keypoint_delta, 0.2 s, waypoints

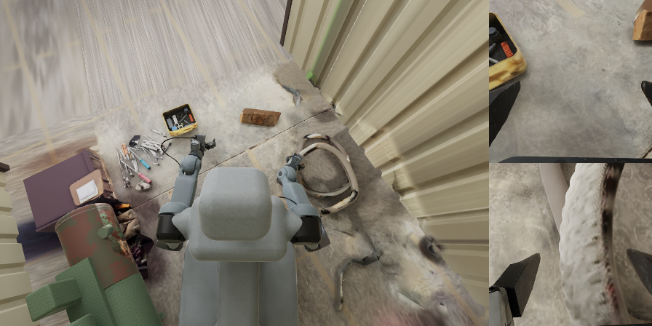R 340 1449 491, 38 75 53, 82 -1 -57, 80. L -231 1299 587, 12 60 79, 99 2 -17, 101. Camera 1514, 0 95 31, 100 0 0

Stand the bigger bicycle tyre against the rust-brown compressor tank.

R504506504498500502505500497
